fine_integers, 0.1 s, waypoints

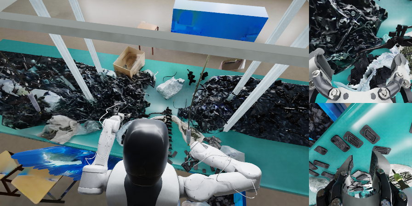R 255 -328 73, 0 1 -100, 70 71 1, 34. L 554 243 223, 79 -12 -60, -15 -99 0, 120. Camera -102 -49 1362, 56 3 -83, 7 -100 1
25463,-32772,7258,11926,29048,135,3419,55354,24250,22331,27367,-2069,13776,12020

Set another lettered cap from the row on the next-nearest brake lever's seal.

23524,-41645,5680,5524,30910,29,3272,55354,24251,22331,27367,-2069,13776,12020
